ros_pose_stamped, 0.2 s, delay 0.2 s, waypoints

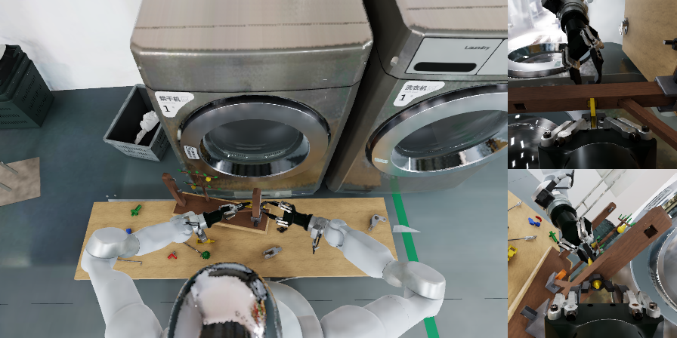R 484 -82 317, 43 89 -15, 67 -20 72, 49. L 504 -4 315, 37 -93 -1, 0 1 -100, 6. Camera 41 -41 1491, 47 1 -88, -3 -100 -2
right_pose: {position: {x: 0.4838, y: -0.0819, z: 0.3166}, orientation: {x: -0.431, y: -0.623, z: -0.645, w: 0.100}}
right_gripper: {position: 0.0488}
left_pose: {position: {x: 0.5039, y: -0.0045, z: 0.3149}, orientation: {x: -0.130, y: 0.699, z: -0.690, w: 0.133}}
left_gripper: {position: 0.0060}

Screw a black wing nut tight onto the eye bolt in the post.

right_pose: {position: {x: 0.4844, y: -0.0840, z: 0.3153}, orientation: {x: -0.511, y: -0.583, z: -0.597, w: 0.205}}
right_gripper: {position: 0.0071}
left_pose: {position: {x: 0.4990, y: -0.0090, z: 0.3150}, orientation: {x: -0.126, y: 0.699, z: -0.693, w: 0.126}}
left_gripper: {position: 0.0000}
